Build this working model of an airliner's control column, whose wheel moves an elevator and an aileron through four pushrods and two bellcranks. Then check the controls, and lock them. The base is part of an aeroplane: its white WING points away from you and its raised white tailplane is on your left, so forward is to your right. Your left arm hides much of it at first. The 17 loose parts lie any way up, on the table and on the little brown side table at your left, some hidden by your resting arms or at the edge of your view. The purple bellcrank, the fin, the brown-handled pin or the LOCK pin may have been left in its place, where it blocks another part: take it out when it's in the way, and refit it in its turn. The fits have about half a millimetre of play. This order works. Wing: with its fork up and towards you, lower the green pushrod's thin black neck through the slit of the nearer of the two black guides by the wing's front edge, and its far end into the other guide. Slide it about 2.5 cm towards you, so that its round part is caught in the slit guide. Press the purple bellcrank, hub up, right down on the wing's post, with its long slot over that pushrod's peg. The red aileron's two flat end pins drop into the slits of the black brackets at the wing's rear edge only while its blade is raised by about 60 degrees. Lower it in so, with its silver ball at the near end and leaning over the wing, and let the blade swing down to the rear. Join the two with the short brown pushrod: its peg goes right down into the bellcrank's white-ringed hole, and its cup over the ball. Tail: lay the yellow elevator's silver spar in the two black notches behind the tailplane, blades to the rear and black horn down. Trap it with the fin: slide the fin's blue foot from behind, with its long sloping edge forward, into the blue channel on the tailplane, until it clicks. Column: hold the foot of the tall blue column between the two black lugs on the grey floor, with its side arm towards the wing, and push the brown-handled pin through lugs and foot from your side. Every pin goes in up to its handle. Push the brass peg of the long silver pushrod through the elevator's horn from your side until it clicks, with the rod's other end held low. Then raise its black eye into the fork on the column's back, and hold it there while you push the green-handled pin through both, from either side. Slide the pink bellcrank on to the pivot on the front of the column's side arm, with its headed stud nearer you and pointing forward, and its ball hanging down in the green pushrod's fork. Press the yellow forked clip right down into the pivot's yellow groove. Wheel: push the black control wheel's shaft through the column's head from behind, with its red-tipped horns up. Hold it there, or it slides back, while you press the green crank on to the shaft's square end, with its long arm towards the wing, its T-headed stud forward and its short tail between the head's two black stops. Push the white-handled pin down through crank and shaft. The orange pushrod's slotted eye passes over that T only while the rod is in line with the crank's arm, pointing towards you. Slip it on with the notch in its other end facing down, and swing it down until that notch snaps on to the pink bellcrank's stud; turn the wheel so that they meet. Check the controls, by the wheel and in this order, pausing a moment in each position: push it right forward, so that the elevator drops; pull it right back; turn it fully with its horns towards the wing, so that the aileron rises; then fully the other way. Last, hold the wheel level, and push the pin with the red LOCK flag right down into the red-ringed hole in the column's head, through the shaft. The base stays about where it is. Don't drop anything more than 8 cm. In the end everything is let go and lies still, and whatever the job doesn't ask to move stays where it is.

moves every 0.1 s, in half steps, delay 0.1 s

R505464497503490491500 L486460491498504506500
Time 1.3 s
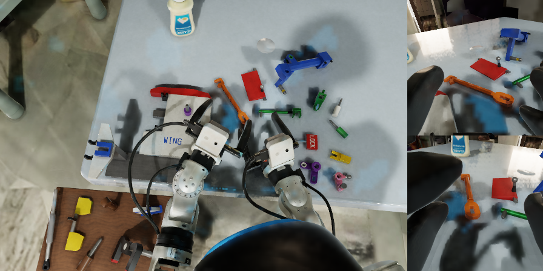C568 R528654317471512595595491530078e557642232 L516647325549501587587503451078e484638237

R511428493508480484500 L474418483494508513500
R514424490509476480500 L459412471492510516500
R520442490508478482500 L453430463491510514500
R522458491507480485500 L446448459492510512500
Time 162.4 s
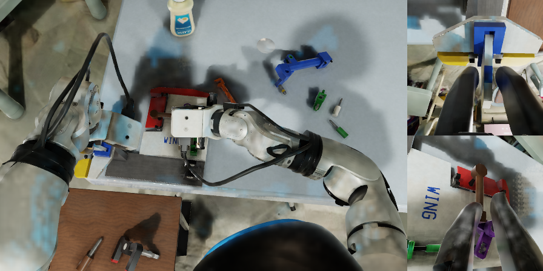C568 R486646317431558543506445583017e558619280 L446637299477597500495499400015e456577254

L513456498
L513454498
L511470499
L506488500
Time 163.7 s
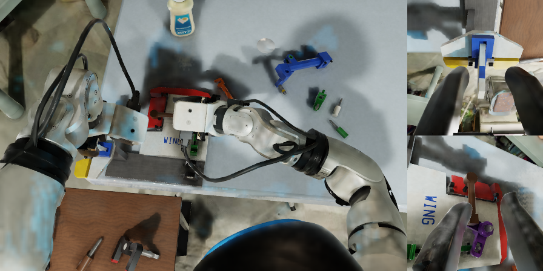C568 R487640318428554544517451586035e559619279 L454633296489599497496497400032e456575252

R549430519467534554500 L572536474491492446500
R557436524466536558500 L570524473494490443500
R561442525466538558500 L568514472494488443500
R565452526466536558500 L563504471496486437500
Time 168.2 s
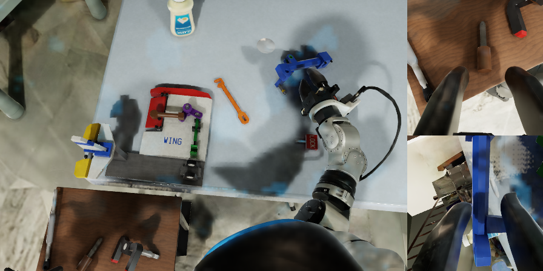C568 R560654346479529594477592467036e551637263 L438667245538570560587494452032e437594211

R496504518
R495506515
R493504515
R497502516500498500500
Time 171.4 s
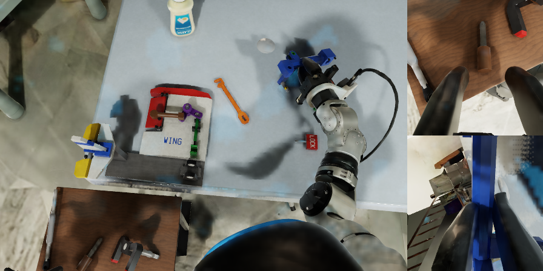C568 R558652353477530593479591465018e553632269 L438667245538570560587494452032e437594211

R497488503
R497488503
R499490504
R499492502
R499496502
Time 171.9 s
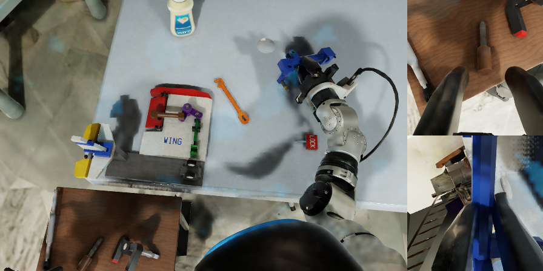C568 R558651353477529593478591466018e553632269 L438667245538570560587494452032e437594211

hold
hold
hold
hold
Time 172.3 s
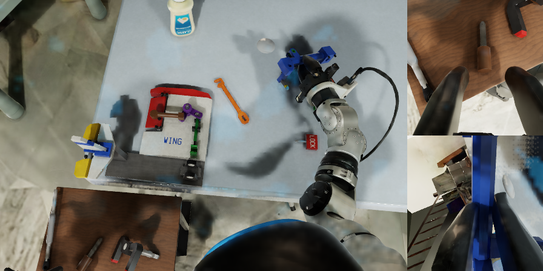C568 R558650353477528593478592467018e553632269 L438667245538570560587494452032e437593212

hold
L501504503
L504508508497498501500
L507512511495498503500
L510512508495498503500
L506512506495498503500
L508510509
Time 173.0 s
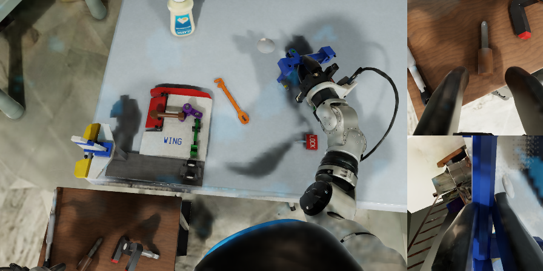C568 R558650354476528593478592467018e553632269 L439669246536572559588494453032e437593212

L507512511496498501500
L509510511
L511512512
L510512514500500500500
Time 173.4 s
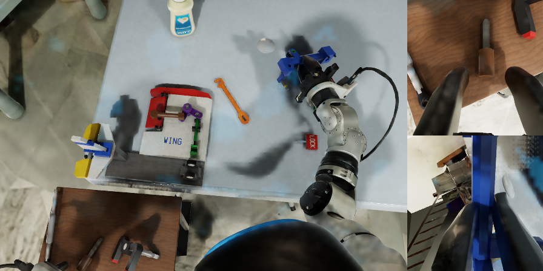C568 R558650354476528593478592467018e553632269 L439670247534574558589494455032e437593212

L511514516
L510510514499500502500
L510510514
L510510514
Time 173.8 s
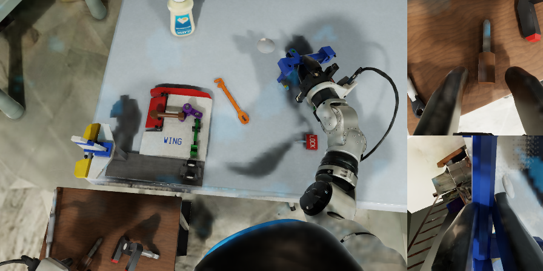C568 R558650354476528593478592467018e553632269 L440673249533575557589495456032e437594214

L506510513
L509508511
L505504510
L504502508
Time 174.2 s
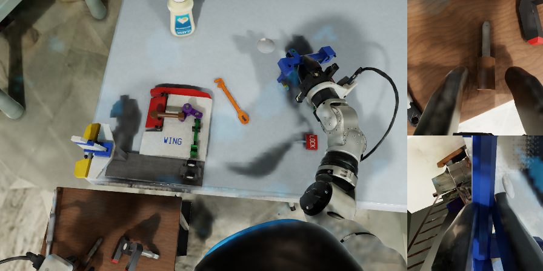C568 R558650354477528593478592467018e553632269 L441674250533575557590495456032e437595214

L504502506
L504502506
L504502506
L503500505
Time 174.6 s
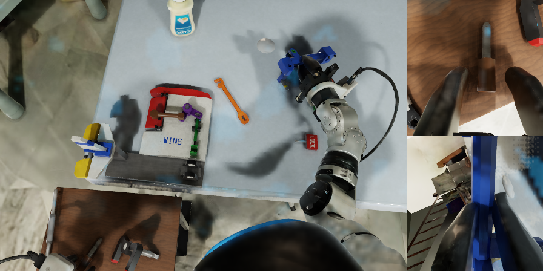C568 R558650354477528593478592467018e553632269 L441674250533575557589495456032e437595215

hold
hold
L502500501501502498467
L500500500501502498467
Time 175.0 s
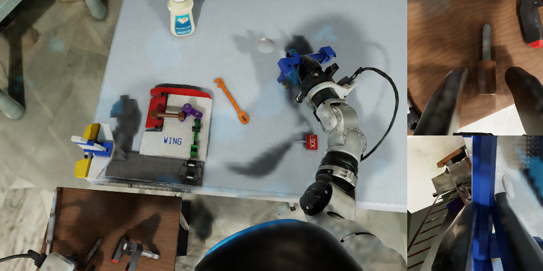C568 R558650354477528593478592467018e553632269 L442674251533575557589495455025e437595215

L500500500500500500482
L498500499500498500485
L500500500500498500485
L498500499498500499485
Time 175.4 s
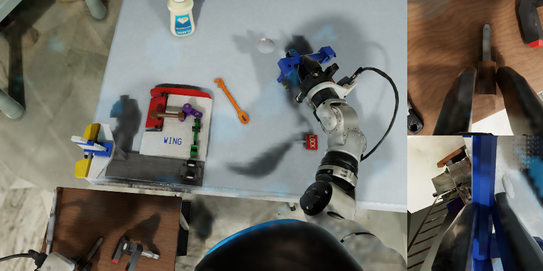C568 R558650354477528593478592467018e553632269 L442674251534575557589495454016e437595215

L501488498
L498476499
L500466500
L505466497
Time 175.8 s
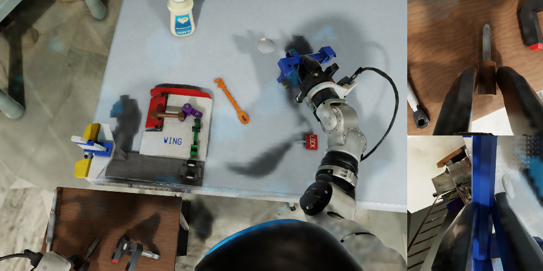C568 R558650354477528593478592467018e553632269 L441672251533575558590495456016e437593214

L506478500
L506492500
L504500501
hold
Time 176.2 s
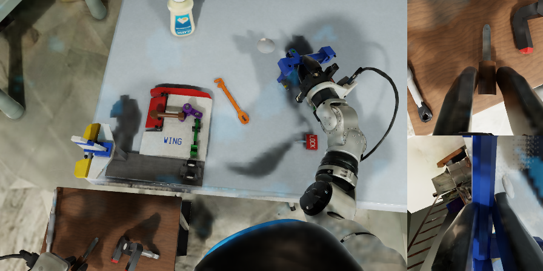C568 R558650354477528593478592467018e553632269 L441669250533575557590494456016e438590212

hold
hold
L501498503
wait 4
L501500503502498501490e500500500
L505498510503496499490e500500500
L510498520502494494490e500500500
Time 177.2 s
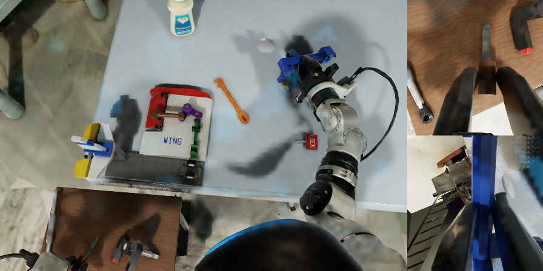C568 R558650354477528593478592467018e553632269 L442668251533575557589495455016e438590212

L515496530501490492490e500500500
L519494538500486487490e501502498
L527490545501484485490e501502498
L532486549502484482490e501502498
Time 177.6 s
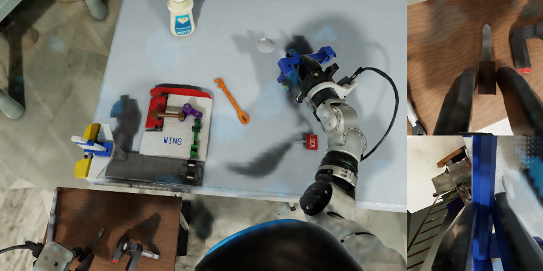C568 R558650354477528593478592467018e553632269 L445668256535573559591490459016e438590212

L541478554501486479490e501500498
L546474551499488477490e501500498
L557470549498492474490e501500498
L561464544496494473490e501500496
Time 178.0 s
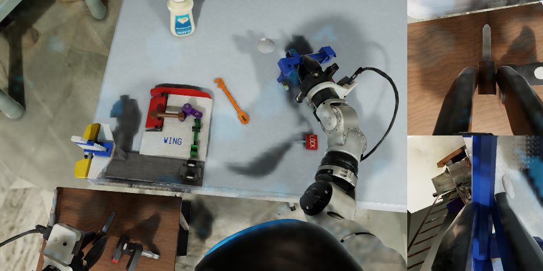C568 R558650354477528593478592467018e553632269 L452665263539569561592478467016e438590212

L568460538496498473490e501500496
L571456533496502475490e501500496
L569454526497506478490e501498498
L566454518496508480490e501498498
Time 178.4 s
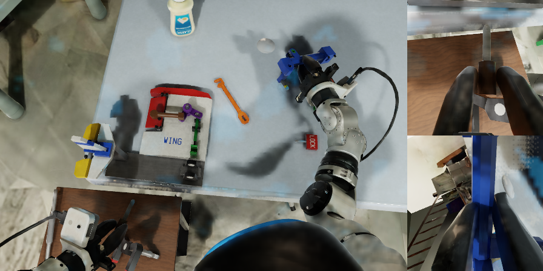C568 R558650354477528593478592467018e553632269 L464660268548565559588463469016e438590211

L558458509496510482490e501498498
L549464504496510486490e501500498
L539470505498508489490e501500498
L528478505501506492490e500500500
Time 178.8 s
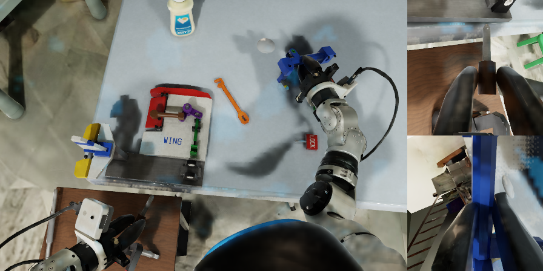C568 R558650354477528593478592467018e553632269 L473655268557562554582453467016e438590211

L515484505501504496490e500500500
L510490501
L508490503
L508492503
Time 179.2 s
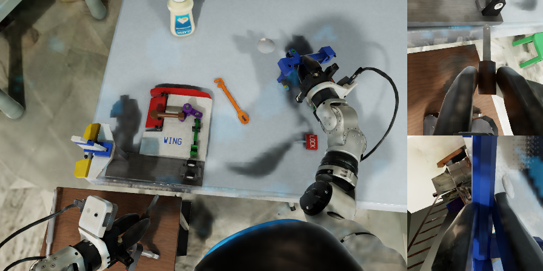C568 R558650354477528593478592467018e553632269 L475653269559561553581452466016e438590211

L506494502
L505494504
L503496503
hold
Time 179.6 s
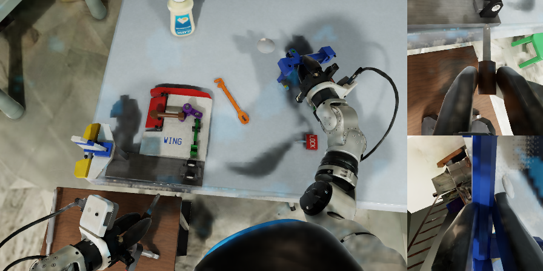C568 R558650354477528593478592467018e553632269 L476652269559561553580452465016e438590211

L506498502e500504500
L514504503499502496490e497514501
L530508504499504491490e496530505
L542512506498506489490e496546505
